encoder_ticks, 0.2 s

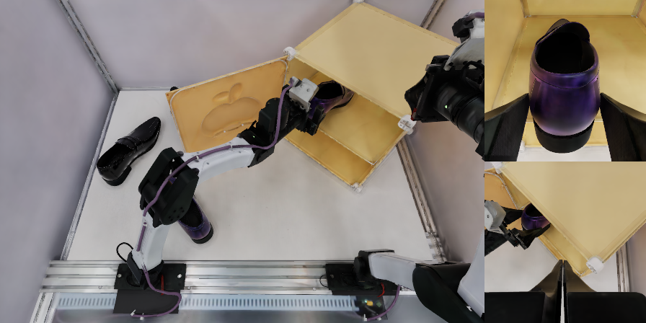R joints 4 72 124 -74 0 0, 255 -285 479, 93 7 -37, 7 -100 1, 0. L joints -48 121 93 26 -4 0, 432 -169 241, 70 -71 -3, -71 -70 1, 76. Camera -114 16 859, 51 3 -86, 1 -100 -3
2090,2869,3464,1204,2047,2045,0,1496,3425,3102,2343,2008,2047,76

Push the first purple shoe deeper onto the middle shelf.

2090,2869,3464,1204,2047,2045,0,1504,3538,3208,2493,2030,2061,36
